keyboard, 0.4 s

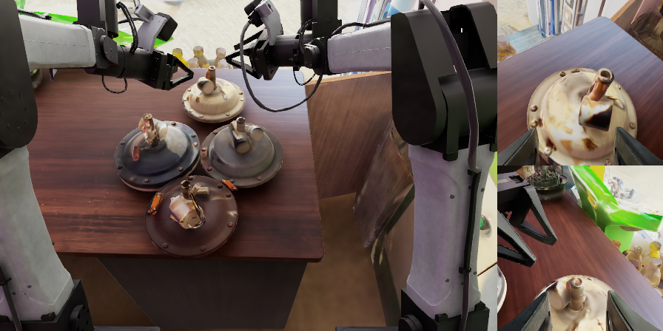R -25 388 601, -89 28 37, 38 -1 92, 38. L -145 426 596, 63 54 56, 73 -16 -66, 50. Camera 556, 0 78 62, 100 0 0

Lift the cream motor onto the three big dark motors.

R> f1 x1 L> a5 f4 s3 i1 e9 l2
